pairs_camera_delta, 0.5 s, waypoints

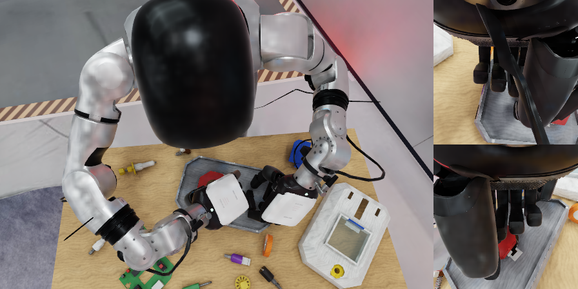R -10 107 658, -28 2 96, 85 -45 26, 75, tips 9 64 197, -10 197 196, -14 78 131, -32 80 122, -51 87 115. L 88 112 648, -64 -29 72, 40 -92 -2, 6, tips -58 -106 196, -68 -153 184, -50 -79 119, -66 -79 108, -83 -84 96. Camera 895, 0 -40 -92

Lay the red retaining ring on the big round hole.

R: position x=+6 y=+1 z=-8 rotation rx=+0.0 ry=+1.7 rz=+0.6 grip=-23 thumb thumb_x=+0 thumb_y=+0 thumb_z=+0 index index_x=+0 index_y=+0 index_z=+0 ring ring_x=+0 ring_y=+0 ring_z=+0 | L: position x=+0 y=+0 z=+0 grip=-1 thumb thumb_x=+0 thumb_y=+0 thumb_z=+0 index index_x=+0 index_y=+0 index_z=+0
